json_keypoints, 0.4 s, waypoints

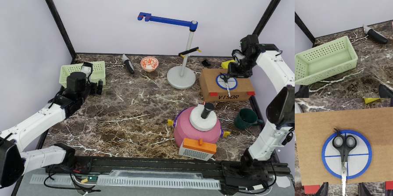R 422 -379 177, 33 0 -94, -2 -100 -1, 40. L 349 331 202, 90 4 -43, -5 -98 -21, 91. Camera -198 36 863, 56 2 -83, 4 -100 0
{"right": {"points": [382.6, -379.3, 290.6, 422.7, -348.7, 177.6, 421.8, -409.1, 177.1]}, "left": {"points": [240.9, 325.6, 254.3, 346.0, 276.6, 190.7, 351.9, 385.2, 213.9]}}

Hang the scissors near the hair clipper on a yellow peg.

{"right": {"points": [404.2, -379.3, 221.6, 443.7, -350.1, 108.3, 442.5, -409.0, 108.0]}}
